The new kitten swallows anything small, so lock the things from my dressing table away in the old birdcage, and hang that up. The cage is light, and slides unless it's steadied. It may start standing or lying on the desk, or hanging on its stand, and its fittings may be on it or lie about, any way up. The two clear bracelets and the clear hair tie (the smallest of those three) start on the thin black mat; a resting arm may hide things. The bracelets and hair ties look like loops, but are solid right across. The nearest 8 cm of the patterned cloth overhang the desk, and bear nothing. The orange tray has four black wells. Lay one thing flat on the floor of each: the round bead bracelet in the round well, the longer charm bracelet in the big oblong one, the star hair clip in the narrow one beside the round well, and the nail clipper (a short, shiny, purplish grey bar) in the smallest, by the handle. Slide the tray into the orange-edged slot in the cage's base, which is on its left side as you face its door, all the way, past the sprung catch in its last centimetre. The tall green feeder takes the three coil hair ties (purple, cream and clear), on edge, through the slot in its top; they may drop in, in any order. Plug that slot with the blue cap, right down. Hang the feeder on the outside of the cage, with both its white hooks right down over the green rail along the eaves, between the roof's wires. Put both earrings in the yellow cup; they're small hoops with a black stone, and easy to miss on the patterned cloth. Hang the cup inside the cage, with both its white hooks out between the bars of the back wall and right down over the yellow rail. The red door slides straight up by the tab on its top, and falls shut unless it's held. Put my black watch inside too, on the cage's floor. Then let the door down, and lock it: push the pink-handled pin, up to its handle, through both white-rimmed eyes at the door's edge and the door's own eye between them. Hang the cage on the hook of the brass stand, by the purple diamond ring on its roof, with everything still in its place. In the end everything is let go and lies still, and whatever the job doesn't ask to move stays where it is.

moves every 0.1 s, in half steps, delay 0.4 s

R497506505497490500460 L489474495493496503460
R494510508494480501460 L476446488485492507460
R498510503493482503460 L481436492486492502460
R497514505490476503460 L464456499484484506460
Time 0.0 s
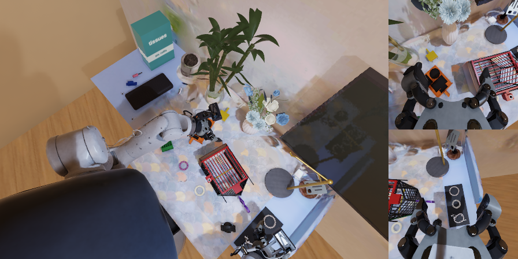C568 R577708223570557544556496417121e470701163 L524701334579558521527497404121e412697292

R492518511489468502460 L439474506479476512460e499496529
R499512502493482500472 L462482505488486506473e486494541
R500510500493484500488 L469514513497488508488
R494512508492478501500 L458544512495480511500
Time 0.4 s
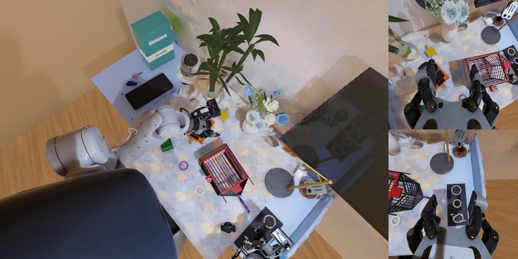C568 R576710226562559551566494425070e472701161 L519693332575564519533490406070e415698293

R495514507492476501500 L451554507492480511500
R494512508492476501500 L456558503493482510500e446492494
R495514507492478501500 L460562509496480509500e443490497
R496512509492476501500 L459568506499482512500
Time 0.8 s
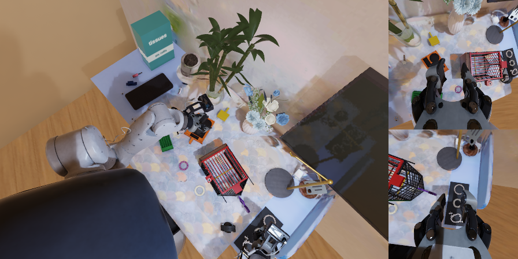C568 R575713228551563558579491440035e478699157 L509695334566571524548485414035e411697296

R497510505493484503500e531486480 L471550499499488509500
R499508504494484501500e529486479 L476550493500488507500
R495512507493478500500 L475560494501482506500
R495512507492478501500 L469574488499482509500e469490468
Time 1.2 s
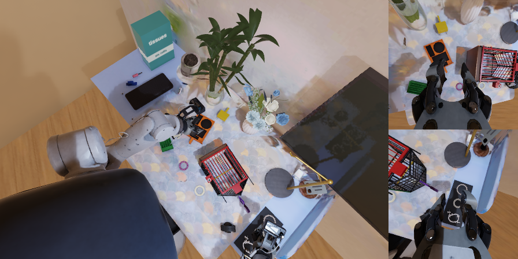C568 R573715230540567563589489456035e484697154 L500706336558576531561486422035e403696292

R497508505494484501500 L476554488499488509500e477492484
R498508506494484501500 L480552483503488507500
R494512508492480501500e539476479 L479558481505482506500
R494514508492478501500e547470474 L475574470501480508500
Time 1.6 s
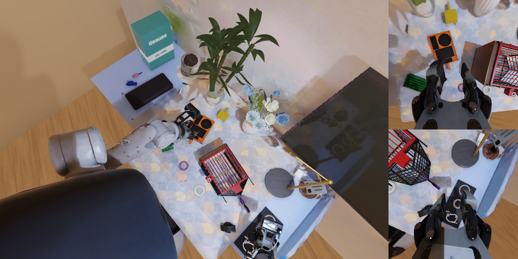C568 R572717231531570564594488467035e489695151 L496715335551577537569488428035e398695287

R499510502493484500500 L483550479501486506500
R498512503493480500500 L485550472503486507500
R493514510492474501500 L485552470507482505500
R495514507490478503500e549464486 L486558461504484505500
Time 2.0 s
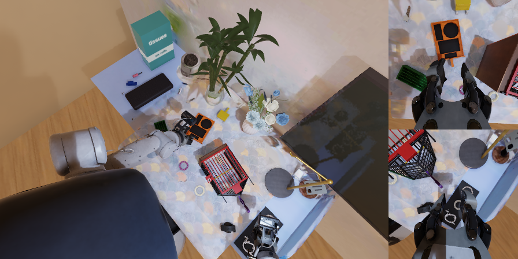C568 R571719234520573565598488482035e496692149 L491728332542578546579494439035e394693280

R495514511489472502500e559456485 L492534477500492503500e512492452
R494520505486464500500 L498512489e510494465
R495520511487464501500 L496502499
R494518513488466504500e559460517
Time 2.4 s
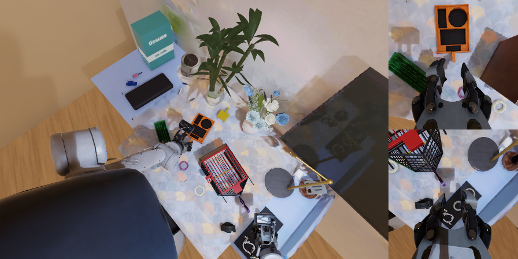C568 R569722237509576564599490498035e503688148 L488738327533578554586499449035e394692272

R496510512493478503500e548458502
R502508501491482499500
R499512502490478500500
R499512502492480501500e565410494
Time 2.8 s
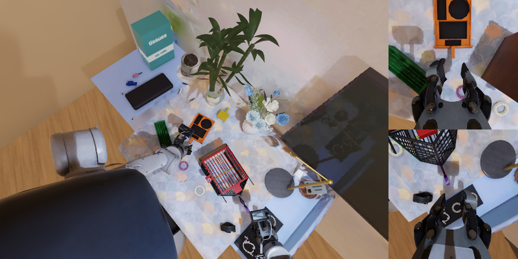C568 R566726240491581557596492525035e514680149 L488740325533578553586499449035e395691267

R509508491491486499500
R507508493492486497500
R502508501494484498500
R501510498491482499500
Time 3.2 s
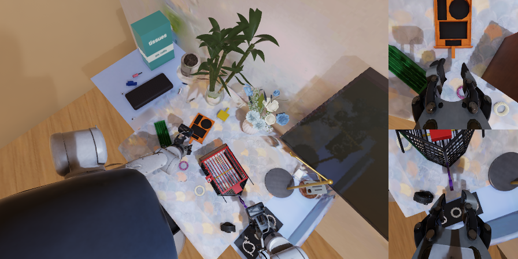C568 R565728242483583553593495537035e523670149 L488739325532578553586499449035e395691267

R506506499491486499500e533436526
R507500497495494497500
R504498501
hold
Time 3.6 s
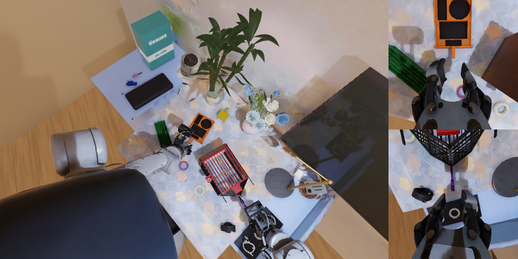C568 R564731243476585547587497549035e532657151 L488739325532578553586499449035e395691267

hold
hold
R497518505
R490530510
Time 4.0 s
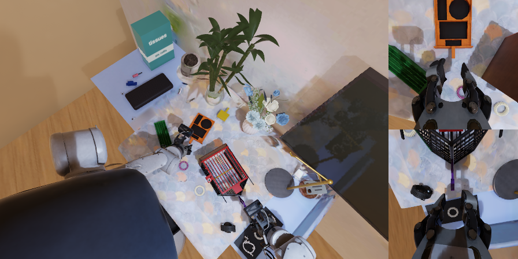C568 R565731243476586545586497551035e535651154 L488739325532578553586499449035e395691267

R484534513500500503500
R489522509
R493518507e509488516
R493518510e510482517
R495516507
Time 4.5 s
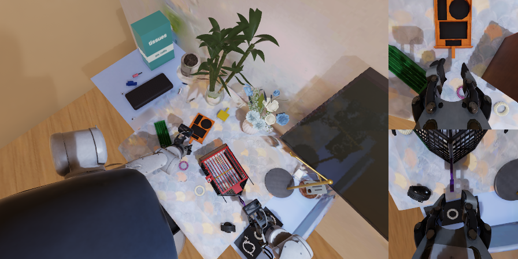C568 R564734244477586545586497551035e535652155 L488739325532578553586499449035e395691267

R495512507
R494512508
R493514507e507490515
R493514507e509486516
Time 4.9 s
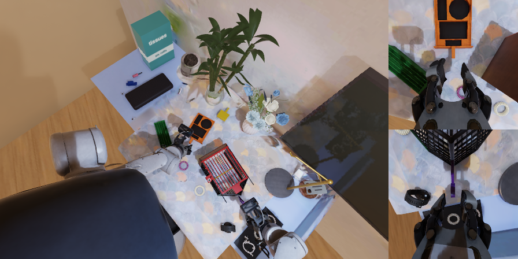C568 R563738245476586545586497551035e536651157 L488739325532578553586499449035e395691267

R498508503
R498502503499500502465
R498500503499500502465
R499500502500498500479
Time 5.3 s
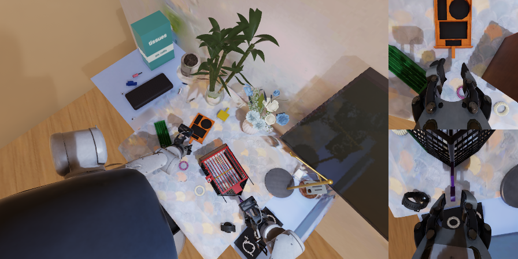C568 R562741247476586545586497551035e537651159 L488739325532578553586499449035e395691267

R499500502500498500490
R499500502500500500490
R497500500500500500490
R499500502
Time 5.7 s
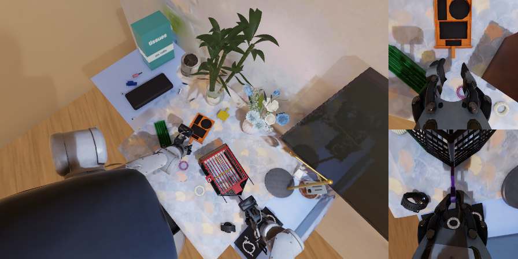C568 R562741247476586545586498551011e537650160 L488739325532578553586499449035e395691267

hold
hold
hold
R501468498497500498490
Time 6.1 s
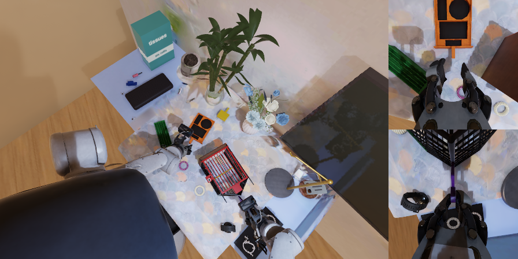C568 R562741247476586545586498551011e537649160 L488739325532578553586499449035e395691267

R505436493492500494490
R511412495490500493490
R512404496489498492490
R512402501490498490490
R512402504488498489490
R509402509488498489490
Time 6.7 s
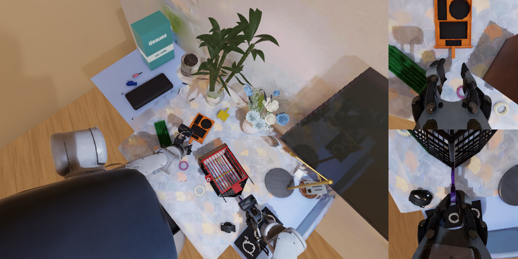C568 R562734246477589540586499551011e538645159 L488739325532578553586499449035e395691267

R506402516488496489490
R501404523486494488490
R499406526485494487490
R495408531480492483490
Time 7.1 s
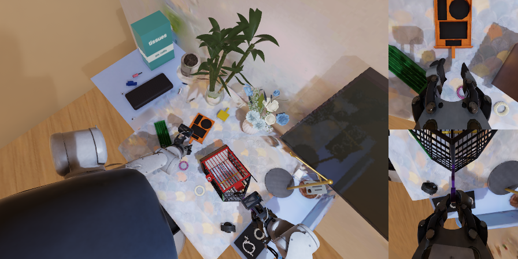C568 R563715245481593531585500552011e539634159 L488739325532578553586499449035e395691267

R495412531475490480490
R493426527473490476490
R495440521473490476490
R494452513473488476490
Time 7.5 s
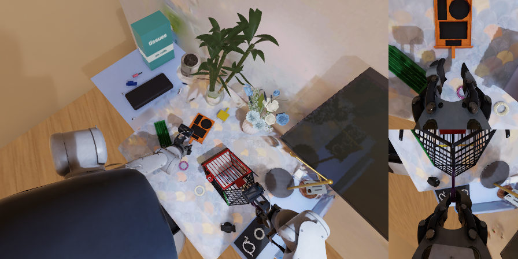C568 R562697249487597519584500555011e540621166 L488739325532578553586499449035e395691267

R495458511473488476490e464424572
R489466509473486476490e457424572
R491468506471484472490
R483478510474482474490
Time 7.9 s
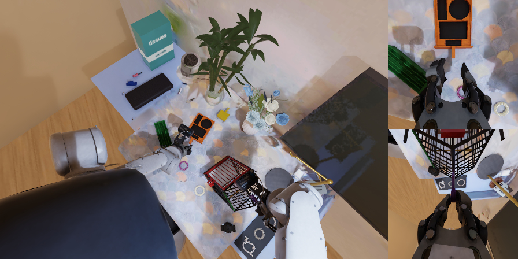C568 R561683253504600497579499561011e537606181 L488739325532578553586499449035e395691267

R474484516476482476490
R467488519479482478490e444454566
R470490518484482481490e440452561
R478488514485486482490
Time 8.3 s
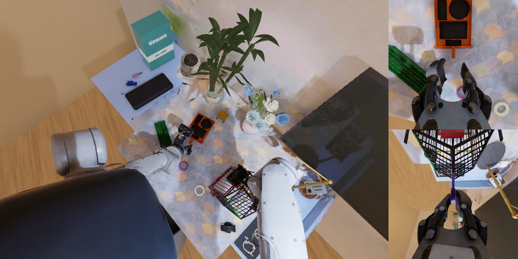C568 R558677255522595479572499570011e529595194 L488739325532578553586499449035e395691267

R490492508491492489490
R490496508495494494490
R490494508496494492490e453470528
R489494509496494492490e443466533
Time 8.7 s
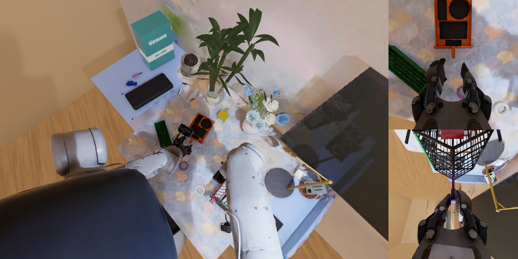C568 R552676258535589472564499577011e522590204 L488739325532578553586499449035e395691267

R494488505492494490490
R498492503494496491490
R493494507496496492490
R494494505497496493490e470488518
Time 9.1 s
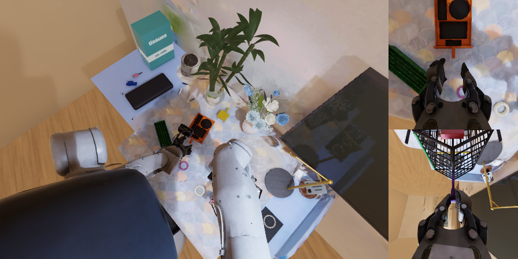C568 R549676260539587470561500580011e516587209 L488739325532578553586499449035e395691267

R495496504e475488512
R503494500
R506494499
R504494501
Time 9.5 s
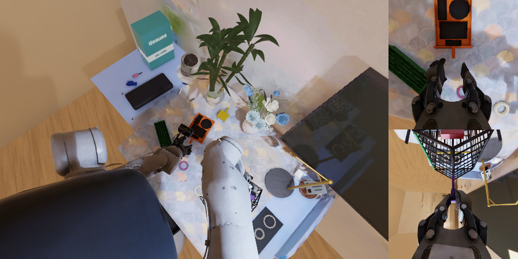C568 R547676261544584469558500582011e510584213 L488739325532578553586499449035e395691267

R504496501
R504496498
R503496500
R503498500
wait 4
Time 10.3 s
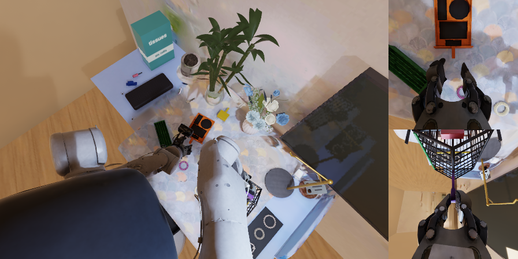C568 R547675261546583469557499582011e508583214 L488739325532578553586499449035e395691267

R496500499498488499490
R493502500498476499490
R483502500499468502490
R480502501499466502490
R483502500499464502490
R486502500500464503490
R486502500500464503490
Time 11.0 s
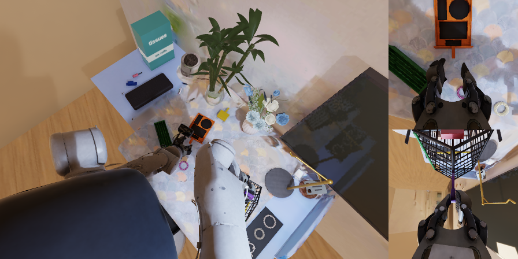C568 R546675262551582473547500588011e509582212 L488739325532578553586499449035e395691267

R486502500500464503490
R488502499500466503490
R490502500500466503490
R495502507499464504490
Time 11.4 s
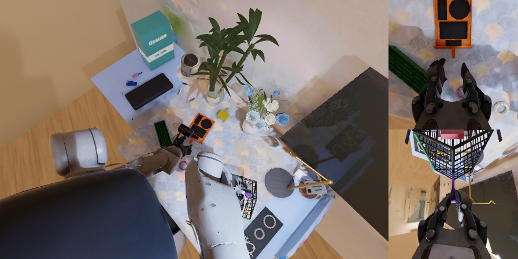C568 R544675263557581489519500598011e514581204 L488739325532578553586499449035e395691267

R498504510501464506490e531514456
R511504520502466504490e514502466
R526500523499466502490
R544498531500472500490
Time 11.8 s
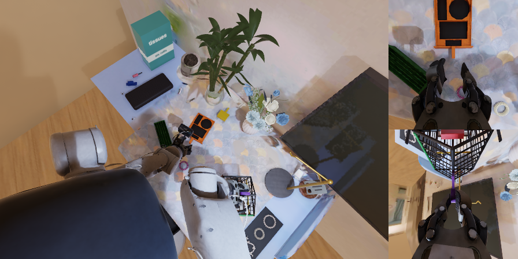C568 R542675264558581503492501600011e520583195 L488739325532578553586499449035e395691267

R552498537500480500490
R544500531500486500490e495498507
R534502524499492502490e490492515
R530498523500494500490
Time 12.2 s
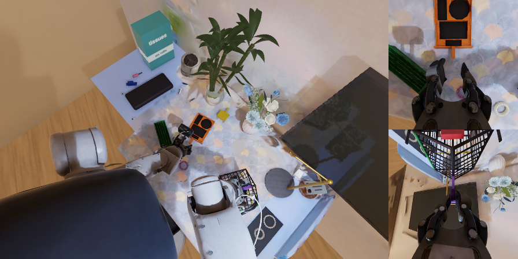C568 R546675270554582518467500594011e523584190 L488739325532578553586499449035e395691267

R530496523
R521500519500498500490e477484526
R514502515e467476530
R515494510498496496490
